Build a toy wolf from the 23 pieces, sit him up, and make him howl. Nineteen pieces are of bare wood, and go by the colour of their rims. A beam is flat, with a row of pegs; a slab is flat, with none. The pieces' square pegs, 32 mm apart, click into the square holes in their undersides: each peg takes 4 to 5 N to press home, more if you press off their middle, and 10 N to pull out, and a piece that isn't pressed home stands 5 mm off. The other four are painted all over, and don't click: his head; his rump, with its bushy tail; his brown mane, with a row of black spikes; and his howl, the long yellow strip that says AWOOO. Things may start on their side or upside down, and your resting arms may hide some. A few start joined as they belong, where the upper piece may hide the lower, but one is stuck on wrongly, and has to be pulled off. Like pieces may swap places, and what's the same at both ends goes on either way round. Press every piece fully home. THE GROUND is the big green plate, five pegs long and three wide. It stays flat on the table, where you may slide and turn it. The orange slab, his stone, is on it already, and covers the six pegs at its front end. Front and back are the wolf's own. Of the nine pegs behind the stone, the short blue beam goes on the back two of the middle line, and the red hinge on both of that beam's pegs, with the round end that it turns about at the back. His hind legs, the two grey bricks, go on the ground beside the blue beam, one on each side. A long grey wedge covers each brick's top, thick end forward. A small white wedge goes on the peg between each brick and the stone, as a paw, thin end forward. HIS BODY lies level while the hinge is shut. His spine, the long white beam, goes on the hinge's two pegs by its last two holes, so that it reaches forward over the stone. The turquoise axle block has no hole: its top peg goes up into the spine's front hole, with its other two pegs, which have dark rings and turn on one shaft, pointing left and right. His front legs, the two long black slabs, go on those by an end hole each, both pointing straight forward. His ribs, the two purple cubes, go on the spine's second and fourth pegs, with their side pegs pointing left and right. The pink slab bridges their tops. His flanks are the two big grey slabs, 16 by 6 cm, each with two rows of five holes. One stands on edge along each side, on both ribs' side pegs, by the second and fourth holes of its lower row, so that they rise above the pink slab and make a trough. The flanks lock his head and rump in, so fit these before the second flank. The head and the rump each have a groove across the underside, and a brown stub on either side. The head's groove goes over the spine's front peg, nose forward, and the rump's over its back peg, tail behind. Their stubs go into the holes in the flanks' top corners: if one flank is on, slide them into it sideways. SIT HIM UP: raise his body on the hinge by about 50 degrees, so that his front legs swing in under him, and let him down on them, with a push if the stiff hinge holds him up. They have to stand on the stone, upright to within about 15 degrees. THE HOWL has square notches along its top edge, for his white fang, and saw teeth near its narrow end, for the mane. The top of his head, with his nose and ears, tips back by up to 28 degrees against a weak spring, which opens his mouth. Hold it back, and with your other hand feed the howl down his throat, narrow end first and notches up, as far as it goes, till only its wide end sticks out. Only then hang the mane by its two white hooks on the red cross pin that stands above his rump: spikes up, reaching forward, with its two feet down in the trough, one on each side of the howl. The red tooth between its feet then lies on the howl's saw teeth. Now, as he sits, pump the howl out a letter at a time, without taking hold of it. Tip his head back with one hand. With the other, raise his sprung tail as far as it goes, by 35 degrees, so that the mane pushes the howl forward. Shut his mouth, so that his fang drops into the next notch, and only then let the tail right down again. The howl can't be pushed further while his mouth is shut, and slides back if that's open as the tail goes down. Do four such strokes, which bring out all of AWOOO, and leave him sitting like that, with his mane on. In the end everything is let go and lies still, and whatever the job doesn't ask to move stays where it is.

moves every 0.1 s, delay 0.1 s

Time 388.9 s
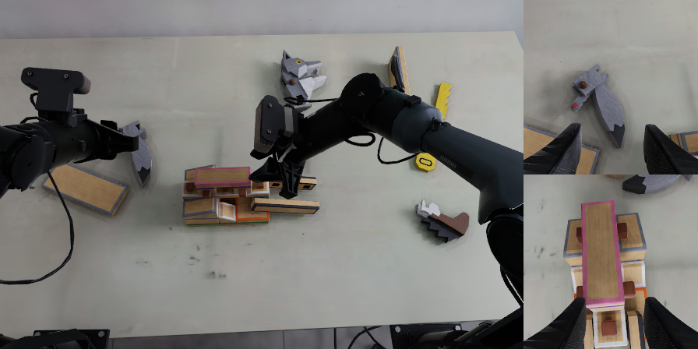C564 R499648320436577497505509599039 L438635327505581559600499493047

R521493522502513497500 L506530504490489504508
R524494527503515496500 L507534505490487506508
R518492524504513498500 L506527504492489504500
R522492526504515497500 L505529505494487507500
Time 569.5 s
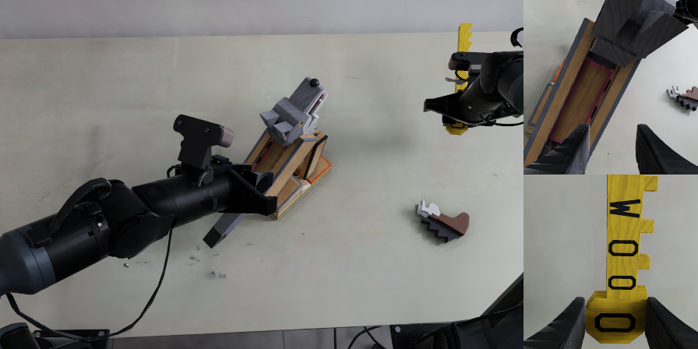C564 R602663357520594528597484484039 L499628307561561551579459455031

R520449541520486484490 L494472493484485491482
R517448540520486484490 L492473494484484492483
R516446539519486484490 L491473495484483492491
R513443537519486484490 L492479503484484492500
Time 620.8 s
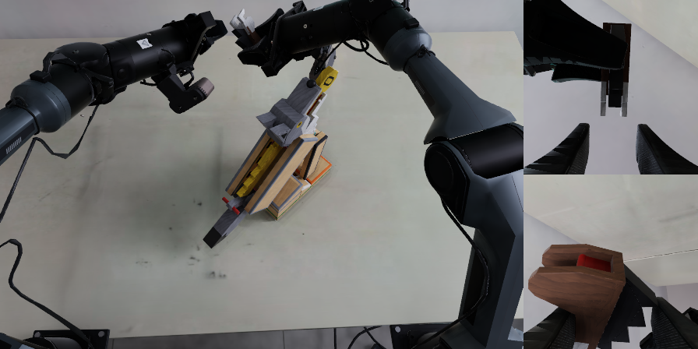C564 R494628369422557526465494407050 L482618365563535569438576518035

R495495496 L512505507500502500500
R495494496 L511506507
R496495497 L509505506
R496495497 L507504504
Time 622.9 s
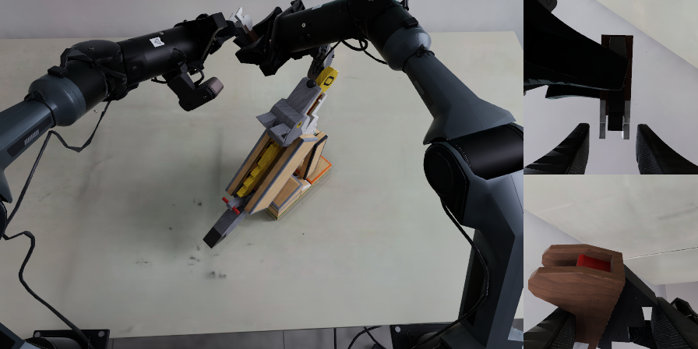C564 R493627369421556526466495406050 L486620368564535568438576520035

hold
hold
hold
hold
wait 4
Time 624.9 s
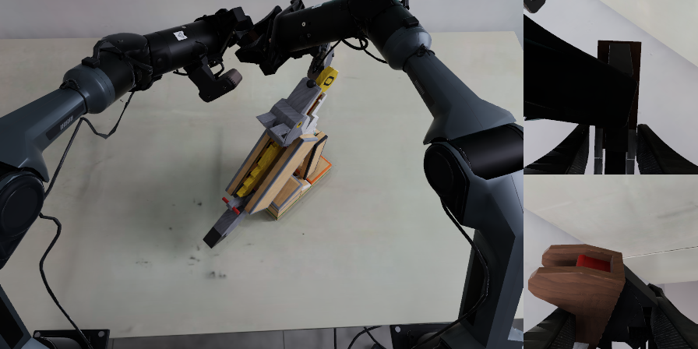C564 R493627368421556526466495406049 L493623375565535568438576519035

L500502502
L499502500501500501465
L499501500501500501465
L499501500501500502474
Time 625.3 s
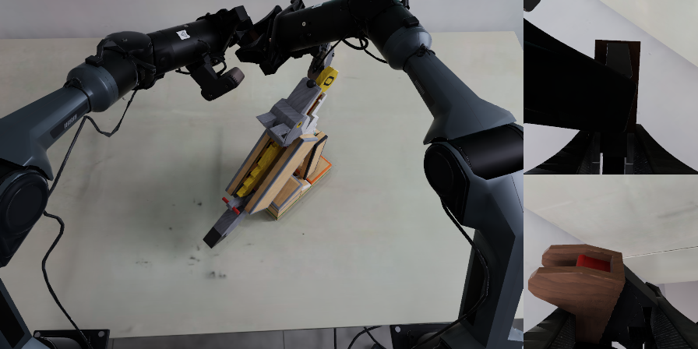C564 R493627369421556526466495406049 L493624376564535568438576519027

L499501499501500501474
L499501499501500501474
hold
hold
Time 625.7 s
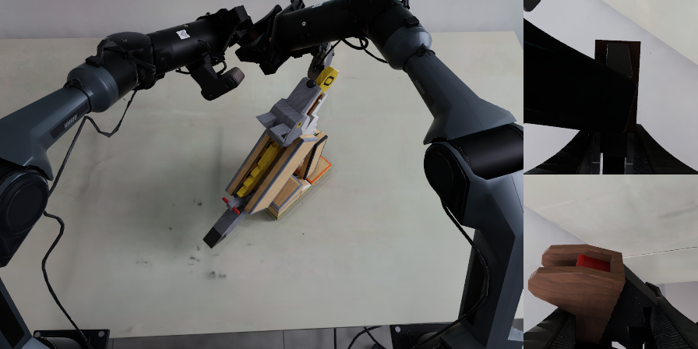C564 R493626369421556526466496406049 L493624376564535569438576519027

L499502499
L499502499
hold
hold
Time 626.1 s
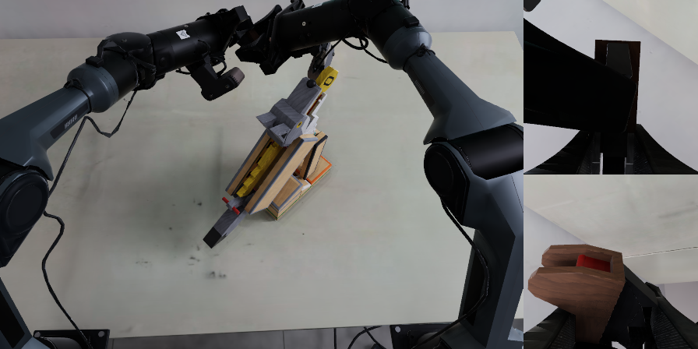C564 R493626369421556526466496406049 L493624376564535569438576520027

hold
hold
hold
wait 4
R500500500500500500514
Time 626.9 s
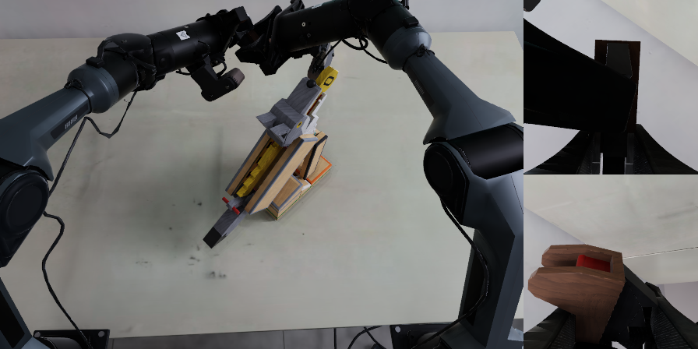C564 R493627369421556526466496406049 L493624376564535569438576519027

R500500500500500500512
R500500500500500500509
L501497500
L501496500
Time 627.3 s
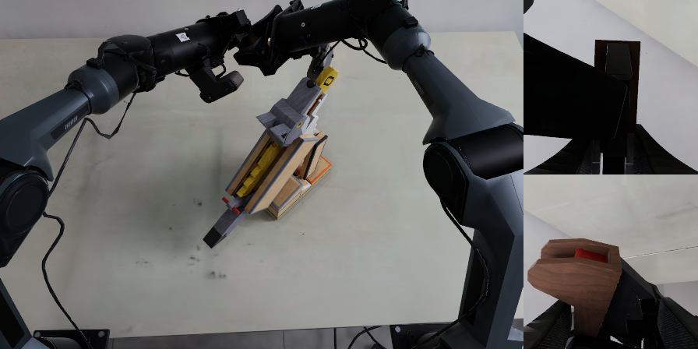C564 R493627368421556525466494406059 L492625376563536569436574520027

L501496500
R513490501 L501496500
R525482501 L501496500
R524481501 L501496500
R526475510 L501496500
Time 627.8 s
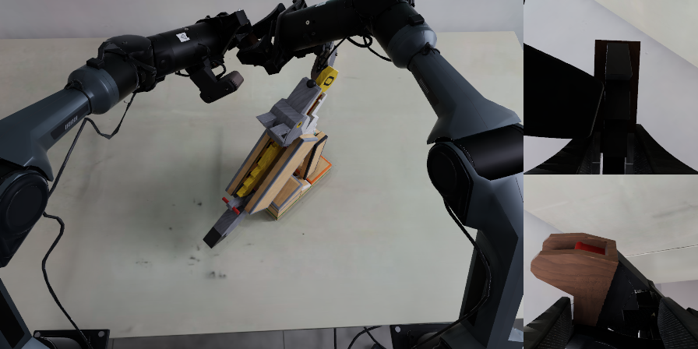C564 R495625367421556524467494406059 L492625376563536569436574520027

R525470517 L501496500
R521476516 L501496500
R516476511505502501500 L492491493496498495490
R510473507509502503500 L482485486493496491490
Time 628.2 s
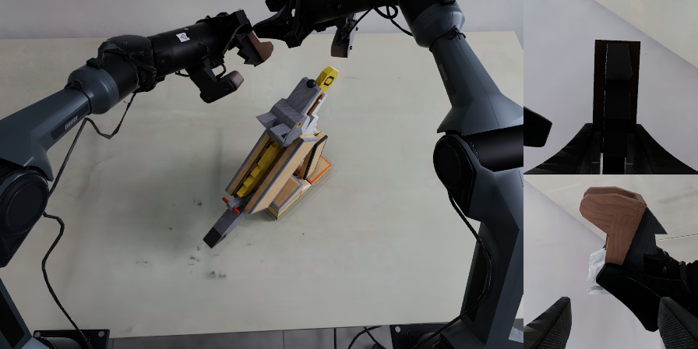C564 R501614371419554525468496405059 L492625375563536569436575519027

R507468507512502504500 L476482482492494488490
R509465508515505501496 L472479478491493486490
R514467509517508498500 L472479473490493484490
R514475509515508496500 L479481477491495486490
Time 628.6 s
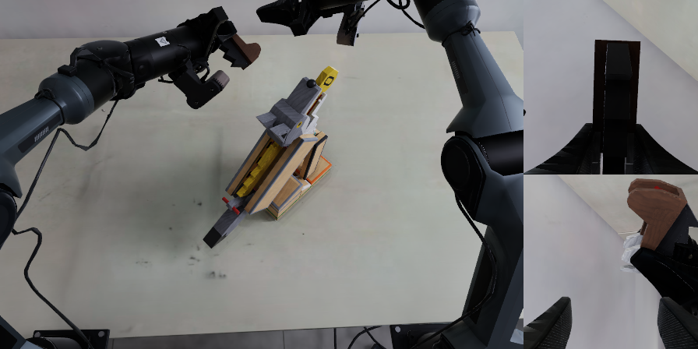C564 R502604372418548532466505406058 L485621369561536570443582508027

R519487510513509492493 L480482475491495485490
R523496511512511489493 L478483471490494483490
R522500510510510489500 L482487474491495486490
R523500509511510488493 L482487473491494485490
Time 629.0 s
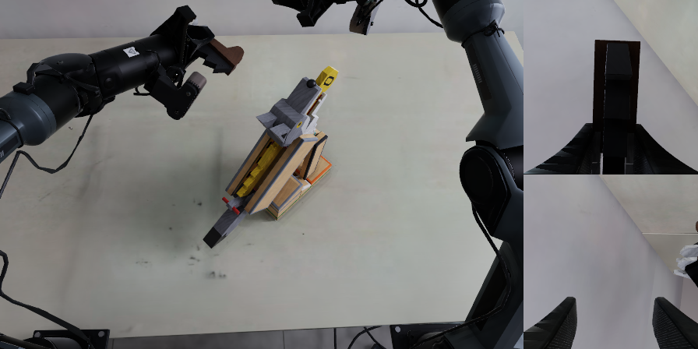C564 R507599373425549545459519411052 L477617360561535571454589495027

R524499507512510486493 L481487469491494483490
R521499506511509488500 L484489474492495485490
R523498506512509487492 L484489472492494484490
R525497505513509486493 L483490468491494482490
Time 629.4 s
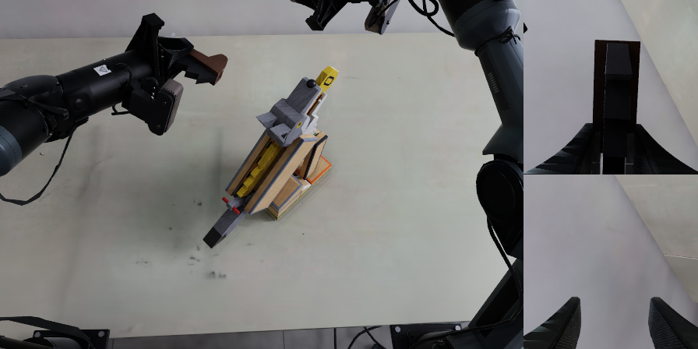C564 R514599374436553556454533417044 L470614351560534573467593484027

R521497505511507487500 L486492473492495485490
R523495503512507486492 L487493471492495484490
R525494502514508485492 L485494467491494482490
R521494502512506488500 L489495473492495485490
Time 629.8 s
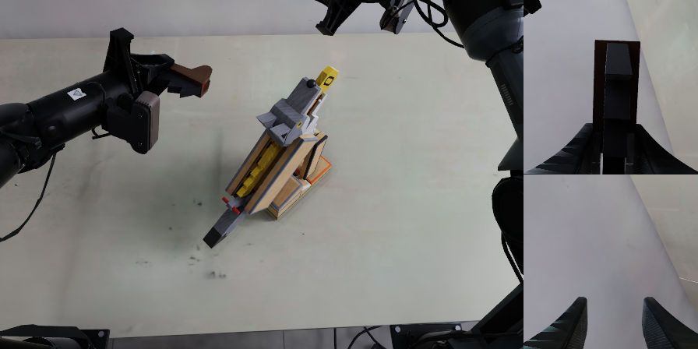C564 R520598374448554566454547425035 L465613341559532574482595473027

R522492501513506487493 L489497471492494483490
R524490499514506486493 L488498467491493482490
R519491499512505488500 L491499473493495485490
R520488498514504487492 L494498475493495483490
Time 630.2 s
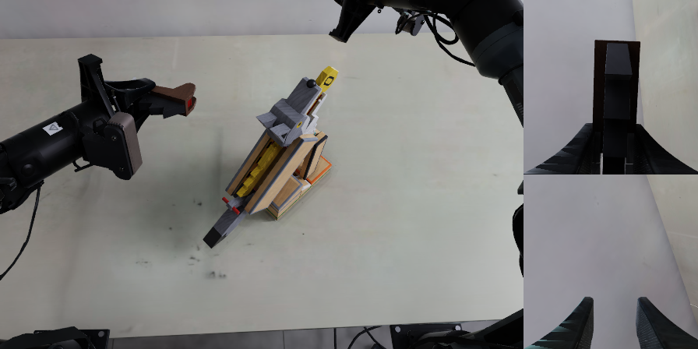C564 R526597373459552575458562434028 L460614331557530576498593464027

R521486496516504485493 L494497473493493480490
R521483493519503483492 L501487483493491477490
R520480492520502482494 L510477496494490476490
R517479490521500482500 L513474505493490476490
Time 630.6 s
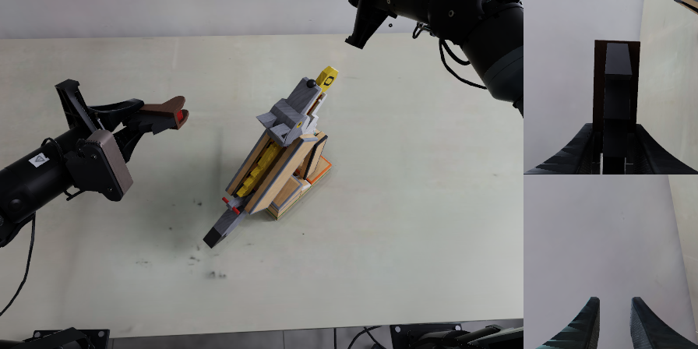C564 R533593370470545584468579447019 L460612324556525579522588457027

R514479489521498482500 L513475507491489477490
R510479487521497482500 L513477504490490477490
R507479485521496481500 L514479501489490478490
R502479483520494481500 L515484497487492478490
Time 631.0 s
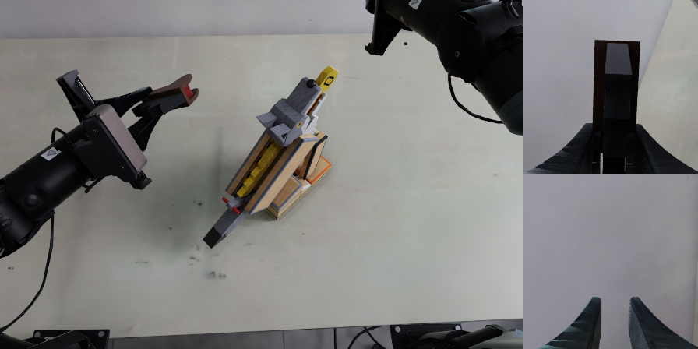C564 R537588365475532591485592464018 L464607325551522583545575452027

R499480482520493482500 L516488495486493479490
R495482481520491483500 L517492492484494480490
R492485479519490482500 L519494489484495481490
R489487477519488482500 L520498485483497482490
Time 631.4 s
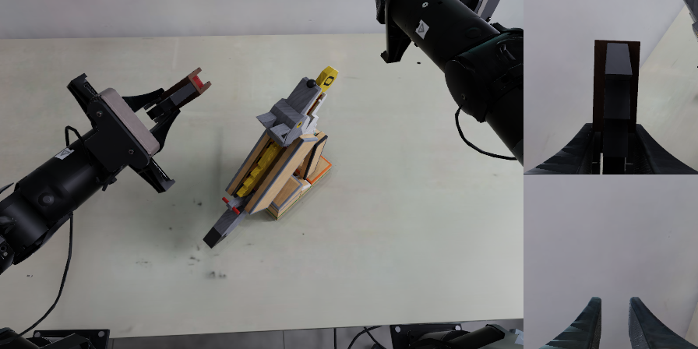C564 R537584359472519594503598481018 L470607322550528582561556444027

R486489476518487482500 L522501483482498482490
R484492474518486482500 L524504480481499483490
R482495473517485482500 L525506478480500484490
R480499472516484483500 L526510475480501486490
